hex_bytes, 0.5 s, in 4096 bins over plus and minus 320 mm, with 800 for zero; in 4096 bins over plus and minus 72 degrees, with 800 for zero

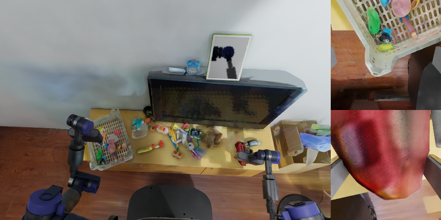R 539 1385 331, 3 99 13, 96 1 -30, 67. L -424 1133 373, -1 100 -2, 100 1 -7, 90. Camera 1436, 0 88 47, 100 0 0

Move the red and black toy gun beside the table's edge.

8958738168017FE80E545800800800800800800014
